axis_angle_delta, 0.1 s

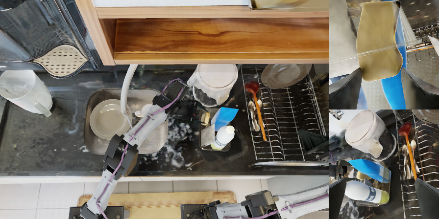R 235 -510 543, 96 14 -25, -1 -85 -53, 87. L 390 -218 292, -2 -69 -72, 94 -26 23, 49. Camera 35 -47 1291, 36 -1 -93, -2 -100 0

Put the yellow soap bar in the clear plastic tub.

right gripper: 8.7
left position: -0.1 -0.3 -0.1; rotation: 0.49 -0.86 -0.18 1.1; gripper: 0.8
